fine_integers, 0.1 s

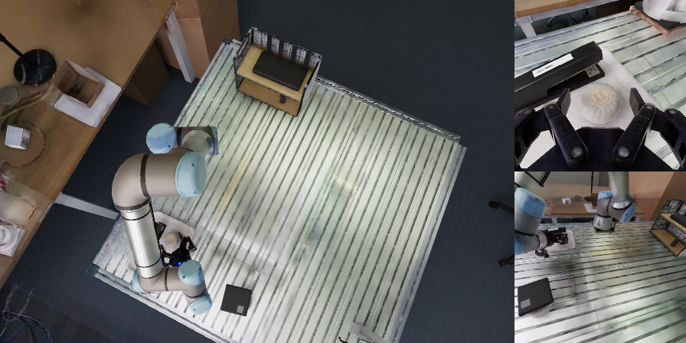R 169 -315 47, -75 42 -51, 48 88 1, 77. Camera 504 -239 1419, -11 23 -97, 90 44 0
16882,-31511,4700,-5214,-20571,-3107,7744

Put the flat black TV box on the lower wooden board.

18864,-32729,8600,-5519,-20485,-3956,7720
